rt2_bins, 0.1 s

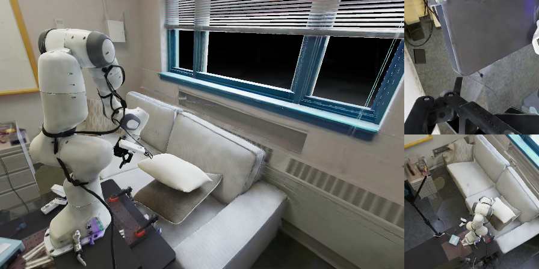R 188 261 424, -56 9 -82, -80 20 57, 86. Camera -98 -675 1058, 65 62 -44, 71 -70 5

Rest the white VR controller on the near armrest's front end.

0 112 132 129 127 119 157 0
